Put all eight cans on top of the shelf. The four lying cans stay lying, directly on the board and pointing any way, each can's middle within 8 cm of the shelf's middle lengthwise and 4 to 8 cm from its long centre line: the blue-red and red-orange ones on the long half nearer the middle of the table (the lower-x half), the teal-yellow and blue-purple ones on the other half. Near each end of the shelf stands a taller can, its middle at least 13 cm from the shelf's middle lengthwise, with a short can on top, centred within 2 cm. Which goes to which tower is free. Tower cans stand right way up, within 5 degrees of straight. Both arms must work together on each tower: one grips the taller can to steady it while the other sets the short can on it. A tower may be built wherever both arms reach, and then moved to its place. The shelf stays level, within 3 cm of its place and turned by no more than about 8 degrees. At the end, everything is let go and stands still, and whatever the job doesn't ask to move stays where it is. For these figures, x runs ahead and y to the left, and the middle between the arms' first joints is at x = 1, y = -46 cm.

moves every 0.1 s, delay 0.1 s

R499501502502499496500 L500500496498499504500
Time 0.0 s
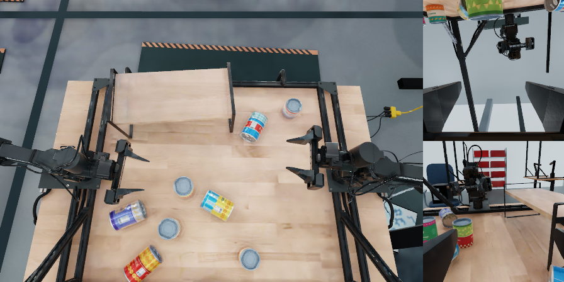C571 R556676301401498512512504599080 L453683288599505488512488599080

R497501504505497492500 L501500492496499508500
R495501507507494488500 L501499486494497513500
R494502508509493485500 L502501482494496516500
R495503511509491485500 L501501478494494517500
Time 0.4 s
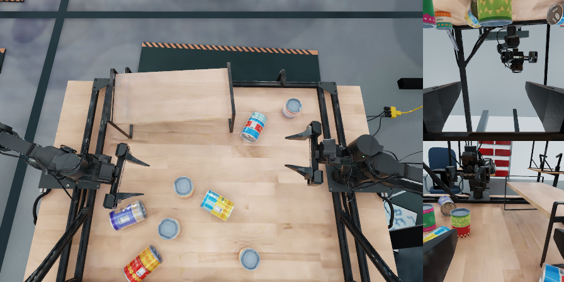C571 R555676303401509508508495600080 L453683284598518490511496599080

R495503513509490485500 L500501476493494517500
R495505516508489485500 L499502472494492516500
R494505517508488485500 L499504470495491516500
R495507520507487486500 L498504467495490515500
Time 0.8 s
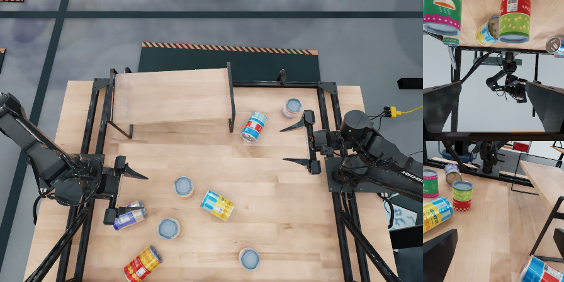C571 R553677309404529498492482598080 L453684273592539497501505600080

R495508521507485487500 L498505467496489515500
R496509523506485489500 L496506464497488514500
R496509523505484490500 L496506465497487513500
R498506514503490494500 L497504478498492508500
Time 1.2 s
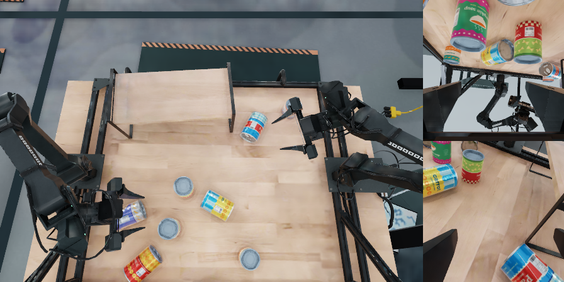C571 R551681318414548482469477592080 L451687259581558509484508598080

R498507515502490494500 L497504478498492507500
R497509520503488492500 L496506470499490509500
R498507516503490494500 L496504475498491508500
R498509515503489495500 L495506476498491508500
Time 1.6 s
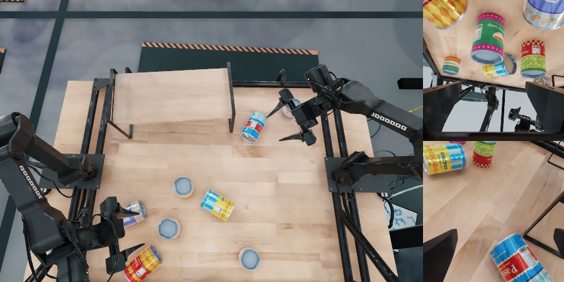C571 R550684325423557472452477585080 L450689249573567517470508595080

R497511521503486493500 L495507470499489510500
R499508517503488495500 L495505476498491507500
R499509516503489495500 L495507477498490507500
R498513520503486494500 L494509470498488509500
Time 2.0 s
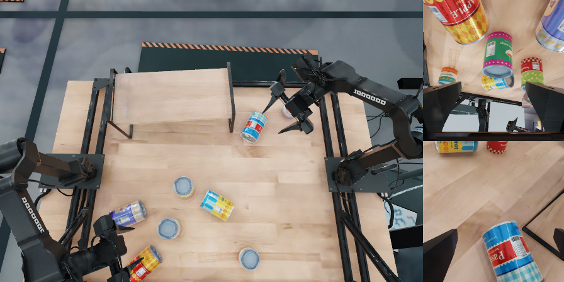C571 R549688331433564462437478575080 L448691239562574525457506590080

R499510516502489495500 L494507477498490507500
R499512513502489496500 L495509480498491507500
R498514515502489495500 L496512477498491507500
R498514515502488495500 L495512477498490507500
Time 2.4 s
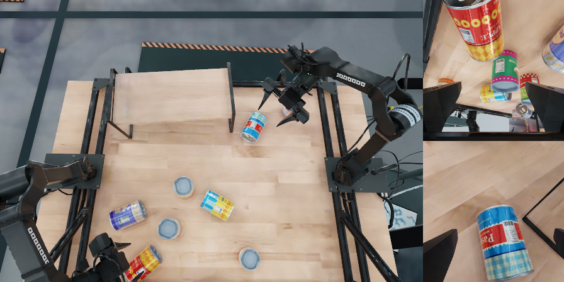C571 R549693338444569454425481563080 L446695229551580531444504583080

R499508508501493497500 L497507487499495504500
R498509504500496499500 L498507493499497503500
R497512504501496499500 L499511493499497503500
R497513504501496498500 L500511493499497503500
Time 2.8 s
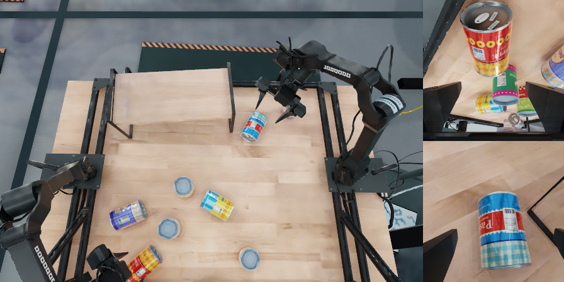C571 R548697341452572450418483555080 L445698224543584533438501578080

R498510503501496498500 L500509494500497502500
R498508502500497499500 L500507495
R499506502500498499500 L500506496499498501500
R499505502500498499500 L500505497
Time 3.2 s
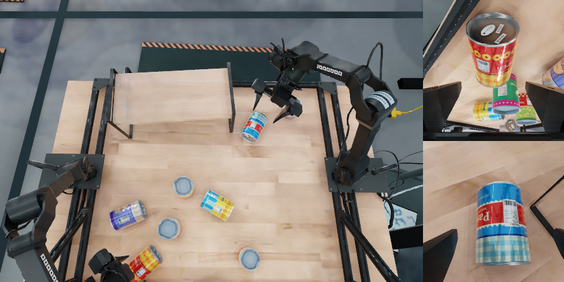C571 R547700343455573449415483550080 L445702222540585534435500576080

R499505502 L500504497
R499505502500498500500 L500504497500499501500
R499505501 L500504497499498501500
R499505501501498499500 L500503497
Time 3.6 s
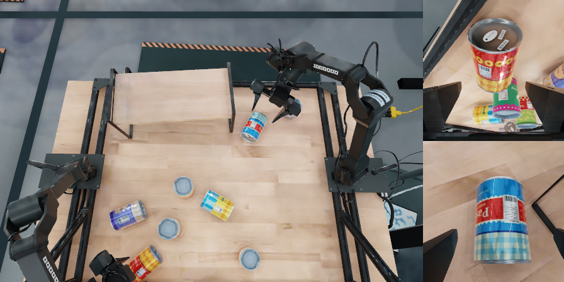C571 R547702343457574448414484548080 L445704221539586534434500575080

R499502500 L500501499
hold
hold
hold
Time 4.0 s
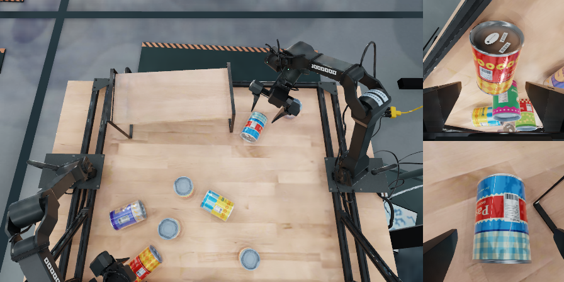C571 R546703343459575448413484546080 L445705220538586534433500574080

hold
R497511498
R493521495
R492527492 L502512502501500501500
R491527492 L503523505
R492524493 L505530506
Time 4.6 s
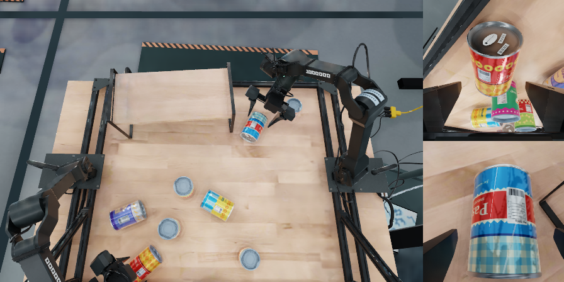C571 R544711341459575448413484546080 L445707221537586535433499574080

R493521495 L505531505
R496514496 L505524504
R497508498 L504516503
R498503498499501500460 L502507501500501500460
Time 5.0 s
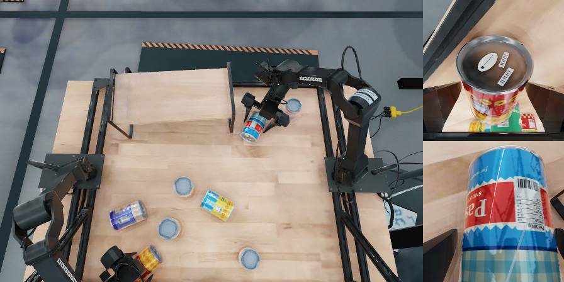C571 R542718339459575448413484546080 L447718223537586535433499574080

R499501499499501501460 L501502500500500500460
R500501499500500500473 L499500500500500500473
R501501499500500500474 L500500500500500500474
R501492499500500500474 L500493501500500500474
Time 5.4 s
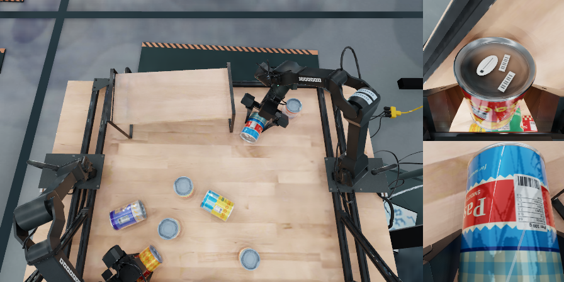C571 R541719339458574448413484548067 L447719223537586535433499574067

R501484500500500500474 L500484500500500500474
R500474500 L500472500
R500467499 L500466501
R500478500 L500478500
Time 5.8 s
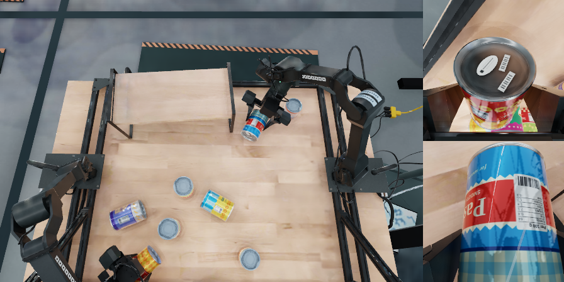C571 R541711339458574448413484547067 L447711223537586535433499574067

R500492500 L500492500
hold
hold
hold
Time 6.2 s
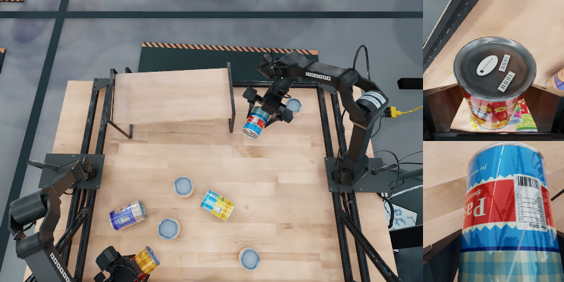C571 R541707339458574448413484547067 L447707223537586535433499574067

hold
R498488495500503499490
R496476490500506499490
R494468486500508498490 L498494508500502500490
R494467486499509498490 L496488517500504501490
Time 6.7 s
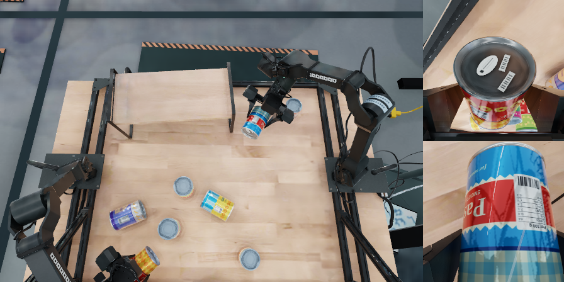C571 R540701337456575451416485552067 L447707224537586534433499574067

R494469487499508498490 L495486518500504501490
R491464487500510498490 L494480528499506502490
R487457485501513499490 L492474539498508503490
R483460488501513499490 L494476541499508503490
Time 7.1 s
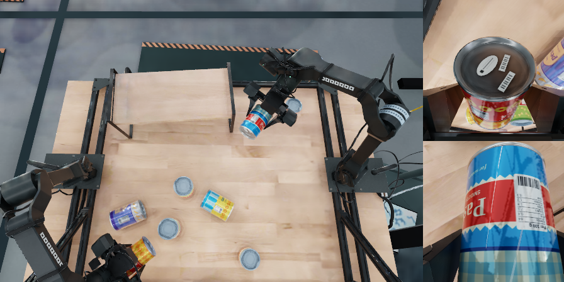C571 R537687331452576456423488563067 L444700233537587531438499579067

R482468493500512499490 L498482536499507502490
R482472496500511499490 L499486533499506502490
R477476500500512500490 L501486533499506502490
R473479504501513500490 L502487534499506501490
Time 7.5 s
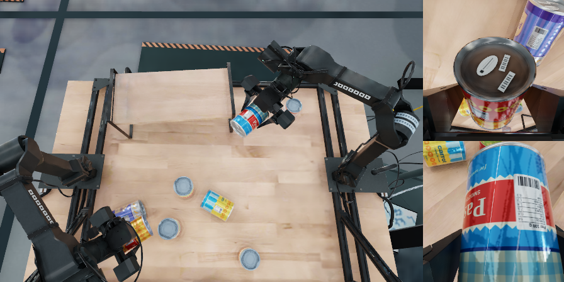C571 R529674328447577466435488575067 L443692248537589526446498584067

R471482506501513500490 L503488534499506501490
R470486508501513500490 L503489534499505501490
R468490510501512501490 L504489534499505501490
R468493511500512501490 L504489534500505501490
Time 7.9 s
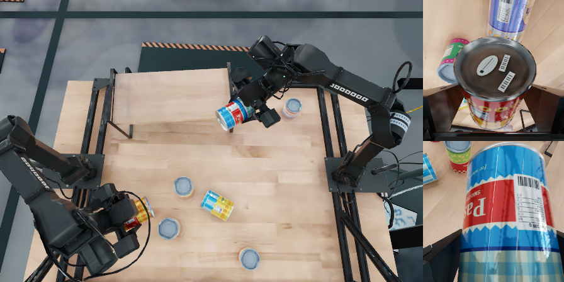C571 R517668331441578477449487585067 L445687262536591522453498588067

R468494511500513501490 L504490534500506501490
R468496512501513501490 L504489535499506501490
R468497512501512501490 L503490535500505501490
R468500513501512502490 L503489534500505500490
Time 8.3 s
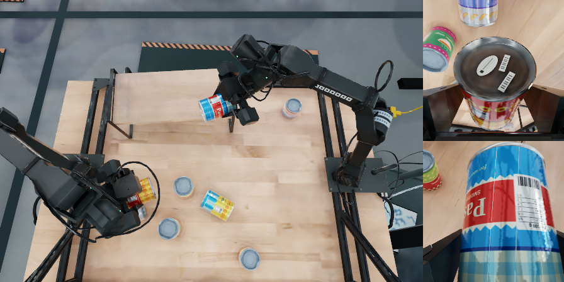C571 R504667336438577488465486593067 L446683276536592518459498591067

R468503513501513503490 L503490535500505500490
R469505513501513503490 L503490535500505500490
R471509512501511503490 L503490534500505500490
R474514512501510503490 L504489535500505500490
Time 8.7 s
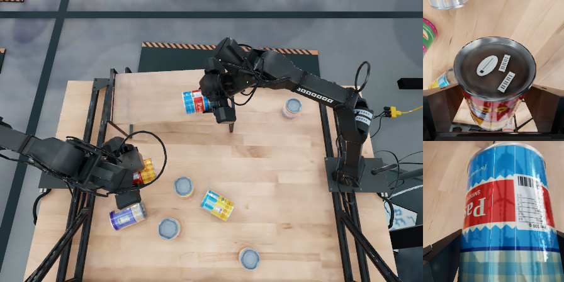C571 R492669340434575500482484597067 L447679290536592515465498594067

R476516510501510503490 L504490533500505499490
R485517506500506502490 L503490533501505499490
R493519503500503501490 L502490534501506499490
R496519502 L503490534501505499490
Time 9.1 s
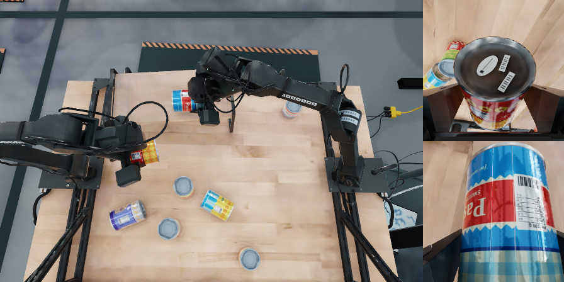C571 R484676344432573508493483598067 L449675304538592512471499596067

R498515501 L503491535501505499490
R499510500 L503492535501505498490
R500509500 L502492535501505498490
R500505500500500500514 L503494534501506497490
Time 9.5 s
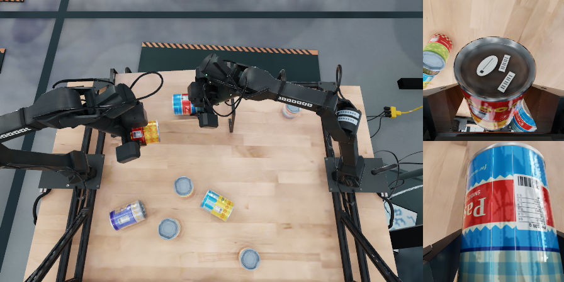C571 R483682344432573509493482598067 L450672318540591510478499598067

R500502501500500500514 L504495536501506497490
R500500500500500500512 L504496536501506497490
L505503535501505497490
L507509534501505496490
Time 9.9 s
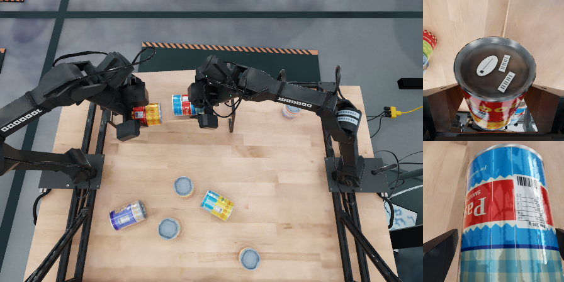C571 R483682344432573509493482598079 L451671332544590507486499599067

L507511531501505496490
R503494499 L505519520501503497490
R506487498 L505528511
R509475496 L503527505
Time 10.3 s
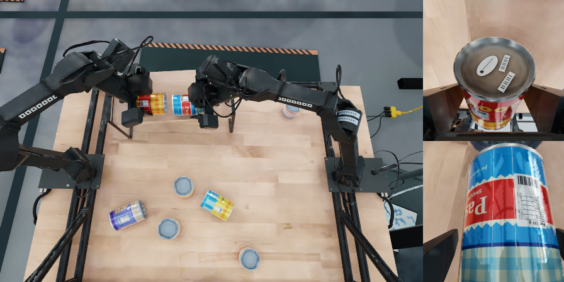C571 R484681344433573508493483598079 L453677342549587505491499600067

R512468495 L501519502
R514467495 L500509500500501500514
R513470495 L500504500500501500513
R508482498 L499503500499500500512
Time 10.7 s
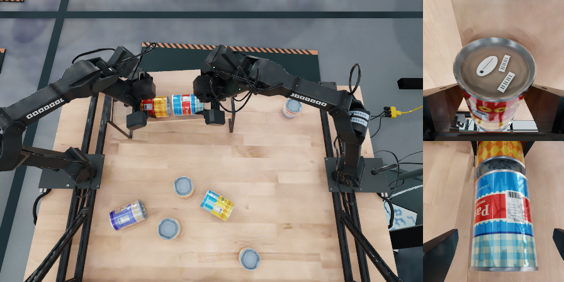C571 R488669342432573509494482598079 L454683343549587505491499600073

R503493500
L497490500
L495480499
L496483500
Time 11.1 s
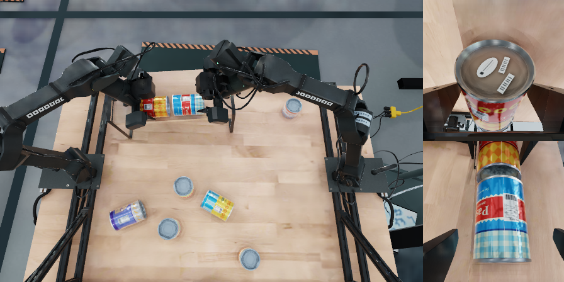C571 R490666342432573509494482598079 L453681343549587505491500600079

L496485500
L496486500
L496485499
L496488499
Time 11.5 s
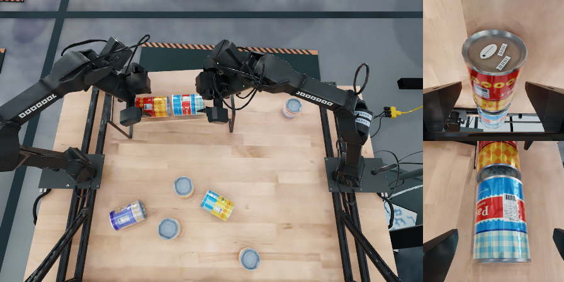C571 R490666342432573509494482598079 L452675343549587505491500600079

L497490499
L498493500
L498494500
L498494500
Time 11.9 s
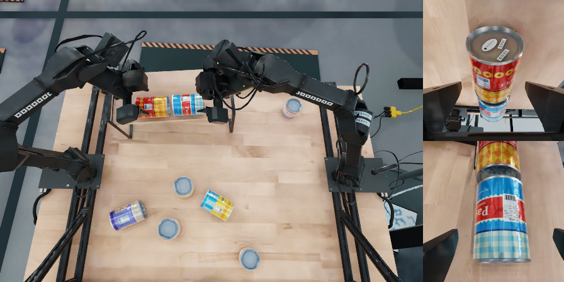C571 R490666342432573509494482598079 L451671343549587505491500600079

L499495500
L499495500
L499495500
L499497500
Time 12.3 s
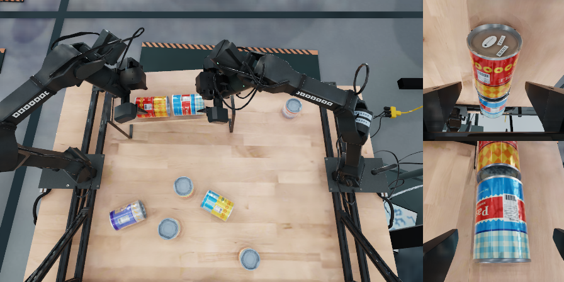C571 R490666342432573509494482598079 L450669343550587505491500600079

hold
hold
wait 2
L499497489501499501500
L498495479502497502500
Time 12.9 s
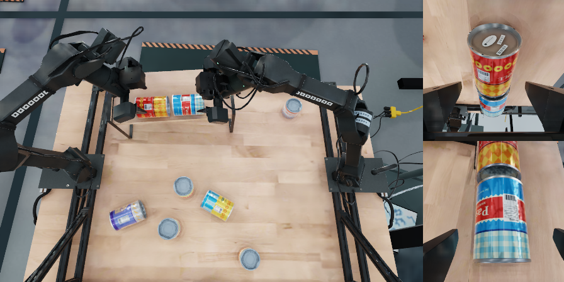C571 R490666342432573509494482598079 L450669342549587505491499600079

R502501491500502500500 L495495470503495502500
R504501483500504501500 L492497466503494502500
R504502481500504501500 L493498469502495502500
R506502476500505502500 L493502470501495502500
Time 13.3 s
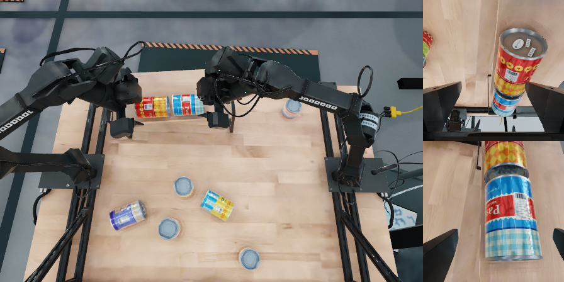C571 R491666337432573511497482598079 L448667330546588512485495599079

R509504470499507502500 L492505468501494501500
R509505469499507502500 L492506469501495501500
R510507471499507502500 L492507470500496501500
R511510470499507503500 L491510469500496501500
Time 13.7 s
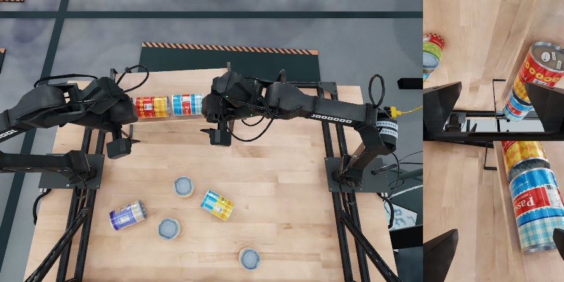C571 R494668326431571516505483598079 L445668318543589516479492597079

R510510470499507503500 L492510470500496501500
R510511470499507503500 L491511473499496501500
R510511469499507503500 L491511472499496500500
R510511472499507503500 L491511474499496500500
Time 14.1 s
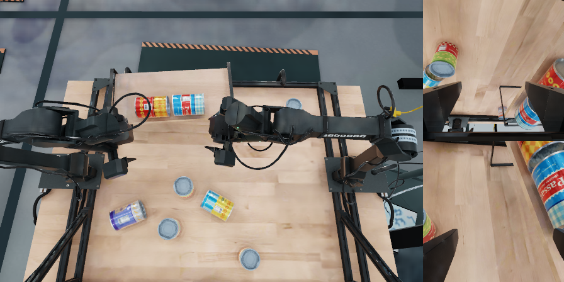C571 R498672314430568522515484598079 L442672306541589518475492596079

R510511472499507504500 L492511475499497500500
R511512470499507504500 L492512475499497500500
R510511471499506504500 L492511476
R511512471498506504500 L492511476499497500500
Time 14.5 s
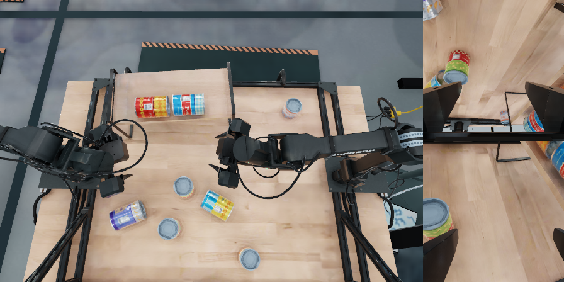C571 R502676302429565527525486596079 L439676295541589520470493595079

R511513471498506504500 L492512475
R511513471499506504500 L492512477499498500500
R511513472499506504500 L491513477499497499500
R511514471499506505500 L491514474499497499500
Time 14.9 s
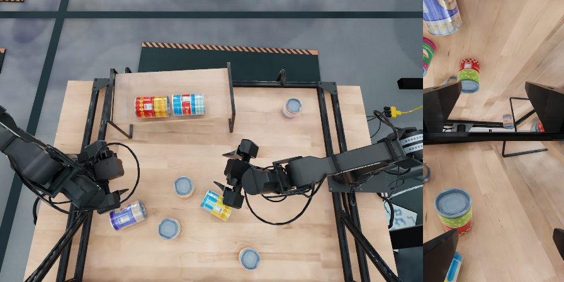C571 R507681290428561532533490594079 L435681286541589520468493595079

R510514472499505505500 L491514475499497499500
R510514472499505505500 L491515475499497499500
R510516471499505505500 L490517472499497498500
R509516473499505505500 L490517473499498498500
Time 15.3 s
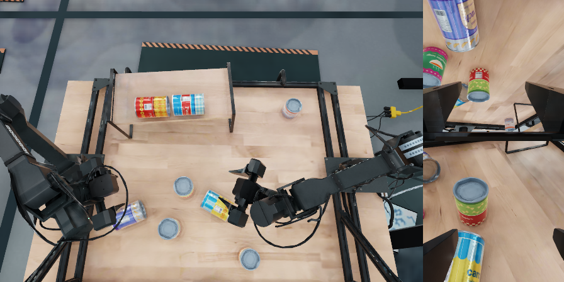C571 R511686278426557537540493591079 L432687275542588521464495593079

R508518475499505506500 L491519475499498498500
R507520477499504506500 L493521477
R506518480499503505500 L494519479500498498500
R504512485499502503500 L496513486
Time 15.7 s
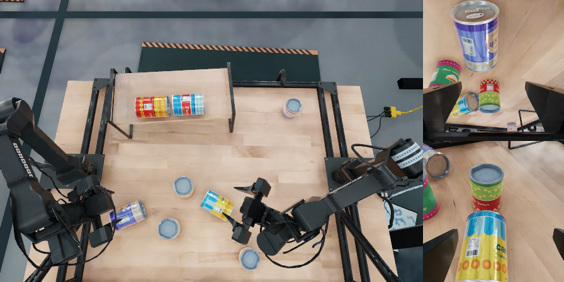C571 R514694268424551540546498589079 L428694265544587521462497592079

R500512492500502502500 L498512491
R498513495500501502500 L500513494
R498512495 L500512495499499500500
R499509496500501502500 L500510496
